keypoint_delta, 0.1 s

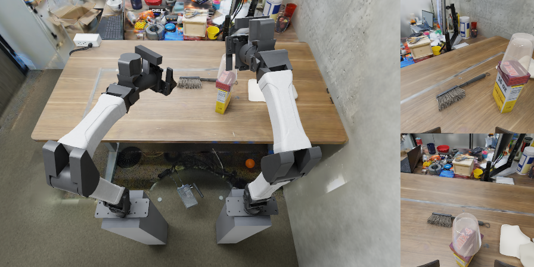R 141 504 594, -15 50 86, 99 0 17, 74. L -120 596 597, 55 33 77, 81 0 -58, 74. Camera 861, 1 85 52, 100 -1 0

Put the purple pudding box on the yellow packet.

R501503494502507497502506497 L500500500496500503504500497
